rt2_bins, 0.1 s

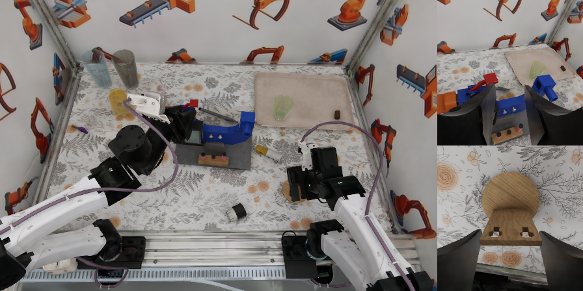R 166 -278 71, 48 9 -87, 20 -98 1, 71. L 278 75 335, 90 -43 5, -43 -87 24, 35. Camera -172 7 954, 49 -2 -87, -1 -100 2

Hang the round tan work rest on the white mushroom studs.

0 129 128 126 128 129 127 68 128 128 128 128 128 128 159
